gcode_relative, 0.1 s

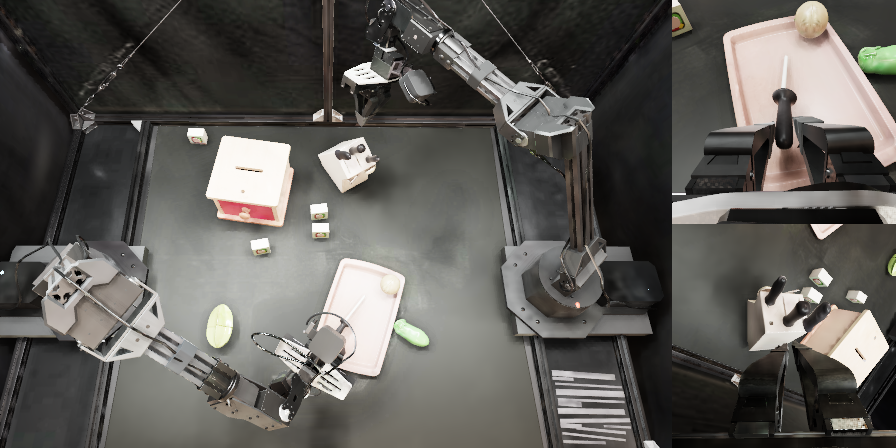R 297 -73 197, -41 18 -90, -56 72 40, 3. L -100 -16 37, 65 -43 -63, -57 -82 -2, 13. Camera -249 1 955, 39 -2 -92, -1 -100 2

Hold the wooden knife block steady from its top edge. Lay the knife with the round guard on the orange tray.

T2 G91 G1 X-0.4 Y0.1 Z-2.3 A0.0 B0.0 C0.0 S0.0
